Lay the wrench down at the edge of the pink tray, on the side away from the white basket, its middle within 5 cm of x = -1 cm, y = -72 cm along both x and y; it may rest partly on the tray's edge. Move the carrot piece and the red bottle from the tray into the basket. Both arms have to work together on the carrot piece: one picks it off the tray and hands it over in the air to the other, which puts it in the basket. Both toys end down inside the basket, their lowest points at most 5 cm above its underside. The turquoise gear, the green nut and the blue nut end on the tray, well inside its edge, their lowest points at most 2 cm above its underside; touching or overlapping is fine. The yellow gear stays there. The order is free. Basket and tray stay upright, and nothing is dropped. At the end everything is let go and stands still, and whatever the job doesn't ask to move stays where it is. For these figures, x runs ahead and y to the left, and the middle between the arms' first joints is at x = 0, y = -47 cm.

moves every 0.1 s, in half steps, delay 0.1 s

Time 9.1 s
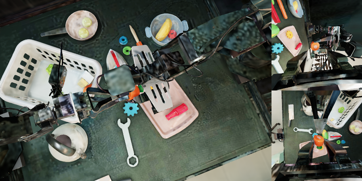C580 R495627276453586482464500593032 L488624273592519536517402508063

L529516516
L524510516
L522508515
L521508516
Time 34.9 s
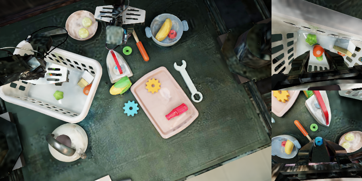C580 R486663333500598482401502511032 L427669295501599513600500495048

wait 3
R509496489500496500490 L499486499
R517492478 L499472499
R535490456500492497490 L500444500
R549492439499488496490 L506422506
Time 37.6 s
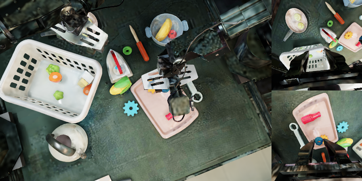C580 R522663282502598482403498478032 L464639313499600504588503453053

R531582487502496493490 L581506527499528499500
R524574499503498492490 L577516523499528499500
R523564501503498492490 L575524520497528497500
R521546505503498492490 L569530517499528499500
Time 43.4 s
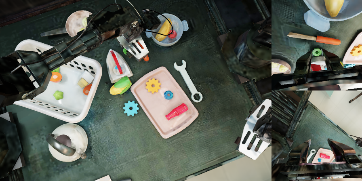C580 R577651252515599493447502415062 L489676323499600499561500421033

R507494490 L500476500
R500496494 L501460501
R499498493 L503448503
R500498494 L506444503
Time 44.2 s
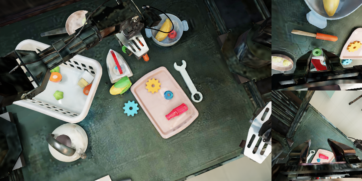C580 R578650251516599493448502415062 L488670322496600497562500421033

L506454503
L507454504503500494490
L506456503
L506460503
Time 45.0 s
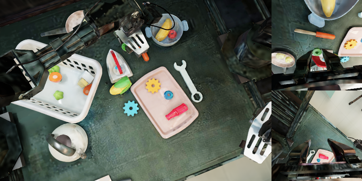C580 R578650251516599493448502415062 L488666322497600497562500421033

L506472503
L504478504
L501488501
L500496500
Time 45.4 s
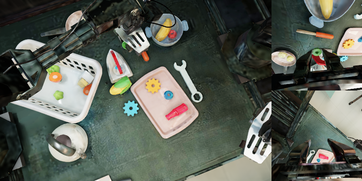C580 R578650251516599493448502415062 L489663323499600499562500421033

hold
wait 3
L506496489
L512492478500498500490
L524486455500496500490
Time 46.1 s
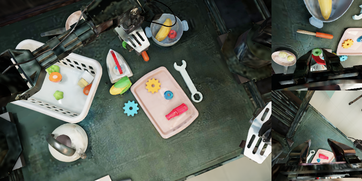C580 R578650251516599493448502415062 L490662322499600499562500421032

L533486436499494501490
L534488426499494501490
L533492424498494504490
L534496426500494503490
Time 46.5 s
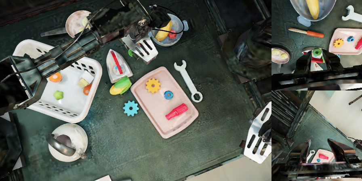C580 R578650251516599493448502415062 L497658310500600499565500424032

L533500427500492503490
L533502427499492501490
L531504429499494501490
L531506429499492501490
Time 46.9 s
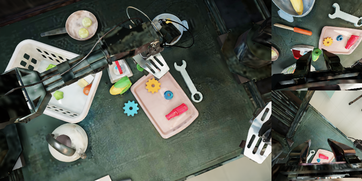C580 R578650251516599493448502415062 L503658297500600499568500427032

L533508427500492503490
L534512426500492503490
L536518427500494503490
L534536431498494504490
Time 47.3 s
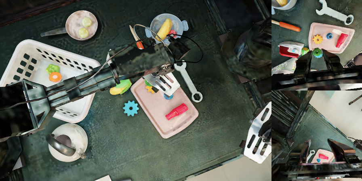C580 R578650251516599493448502415062 L509656286501600500571499430032

L531550434497494506490
L525564445500494506490
L521574455500494506490
L512582472
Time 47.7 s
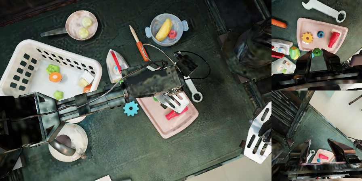C580 R578650251516599493448502415062 L515663275501600499574499432032

L503584486
L497576494
L490570498498498507490
L490554498498500507490
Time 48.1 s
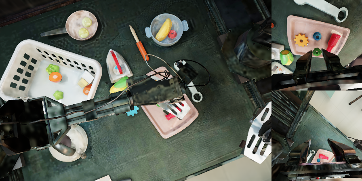C580 R578650251516599493448502415062 L516669275502600500574498433032

L489542500498500507490
L487538498498498510490
L487536498500498508490
L489534500498500507490
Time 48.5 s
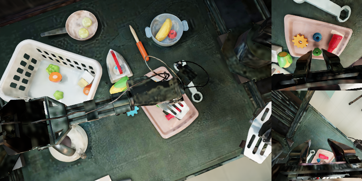C580 R578650251516599493448502415062 L516671274501600500574499433032

L489530500498500507490
L492524500500498506520
L493516501498498504520
L494508500500500503515
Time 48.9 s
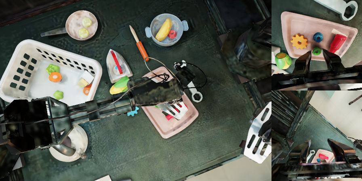C580 R578650251516599493448502415062 L515674274499600499574500433050

L497504500
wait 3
L499490501
L500476500
L504456499
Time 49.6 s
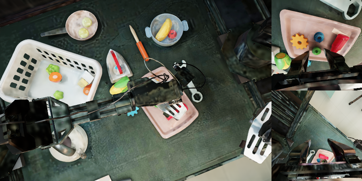C580 R578650251516599493448502415062 L514675274497600499574501433051

L513434499
L526434492503502494500
L533442485503502492500
L534462478509512486500
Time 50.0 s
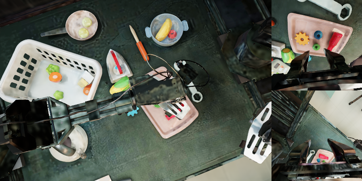C580 R578650251516599493448502415062 L516666274498600499574501433051

L537470478515520478500
L540468475520526472500
L542456477521526469500
L531456484516518476500
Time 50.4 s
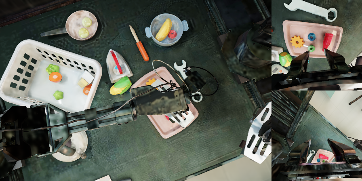C580 R578650251516599493448502415062 L522666270509599508565500424051

L527462488512514480500
L524464491510512482500
L526462489510512482500
L524464488509512483500
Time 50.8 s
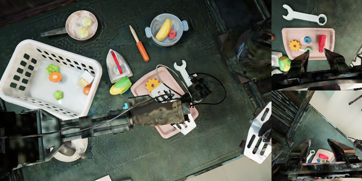C580 R578650251516599493448502415062 L525665269518597514559500419051

L521466488507510487500
L520466489507510487500
L520464489507510487500
L521462491507510485500
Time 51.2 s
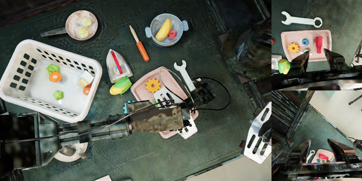C580 R578650251516599493448502415062 L527664268522596516555501417051

L517466492505506487500
L513468493503504492500
L510468496502502493500
L507468496502502493500
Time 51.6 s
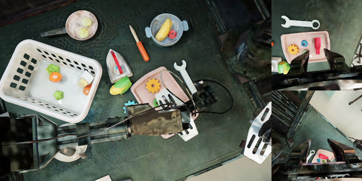C580 R578650251516599493448502415062 L528663267525595517554501416051

L510468496502502493500
L510468496502502493500
L509474497
L506482497
L504486499
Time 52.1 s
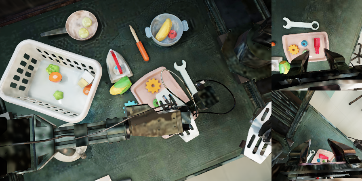C580 R578650251516599493448502415062 L529661266527595517553500415051

L504492502
hold
hold
hold
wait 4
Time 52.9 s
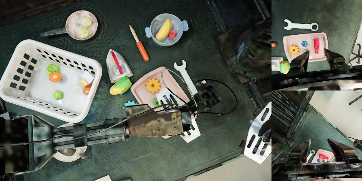C580 R578650251516599493448502415062 L530659267529594517553500415051

hold
L501512501
L501524501
L504540502
L503560503
L500576503
L498580504498500507500
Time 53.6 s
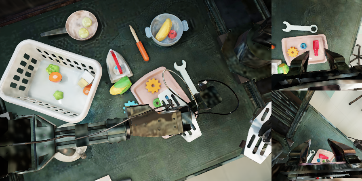C580 R578650251516599493448502415062 L532663267531593518552499415051

L494572506498500507500
L494562506500498506500
L493546507500498506500
L491538505498498507500
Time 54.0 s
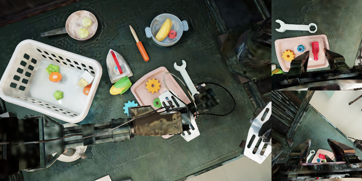C580 R578650251516599493448502415062 L533669267531594518552499414051

L490532504497498506500
L490526504
L491524503
L490524504
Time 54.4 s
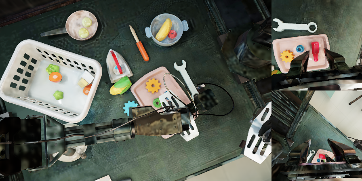C580 R578650251516599493448502415062 L533670267530594517552499414051

L490524504500498506461
L491518503498498504461
L493512504500498503474
L494508503500498503485
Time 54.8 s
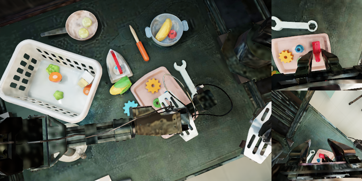C580 R578650251516599493448502415062 L532672267529594517552500414028

L496508504500498503485
L496506501500500503485
L494492500
L492476500
R487502501500506500500 L483450500
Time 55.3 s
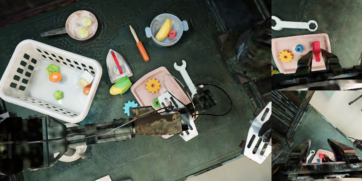C580 R578650251516599493448502415062 L531672267528595517552500415028

R477504505503512500500 L477424499
R476504507503514500500 L487418501
R464506506504518502500 L486404505500500492490
R456508509506524500500 L476400507500498492490
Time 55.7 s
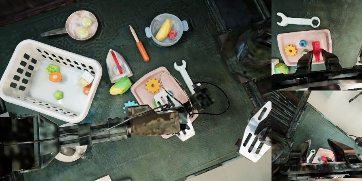C580 R574651252515599493441503419062 L526665267524596517553501415028

R447510512507526502500 L469392511500496492490
R436512514507532502500 L464392515503496492490
R430512517508536503500 L460398516502496493490
R446508513507528502500 L471418511502498493490
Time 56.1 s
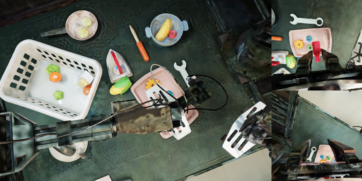C580 R565653254513599495428506430062 L519653269524595517555501416028

R443510513507528502500 L466426513502498493490
R435510515508534503500 L454428516502496493490
R422514519510540502500 L442428520502496493490
R417514521510542502500 L436432525502496493490
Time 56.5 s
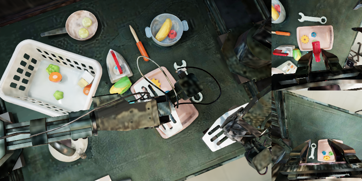C580 R555655256511599497416508446062 L511645271524595518557501418028

R419514522510542502500 L430444525502496493490
R419514522510542502500 L429454524502498493490
R417512521511542503500 L427464525502498493490
R417512521511542503500 L429472524502498493490
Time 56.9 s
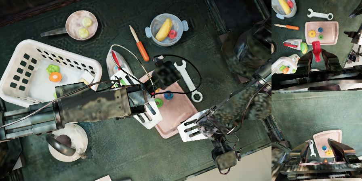C580 R541657259510600501405510470062 L497640276524595519559501420028

R419512522510540502500 L426480524502496496490
R419512522508540503500 L426484524
R417510524510540504500 L426486524502498496490
R419510522511540503500 L427484522502498493490
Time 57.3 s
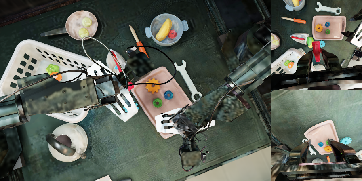C580 R528660262509599505401509496062 L483639280524595519561501421028

R419510522511542503500 L426486524502496496490
R419510522508542503500 L426488524
R419508522508540503500 L426490524502496496490
R417508524510540504500 L426492524
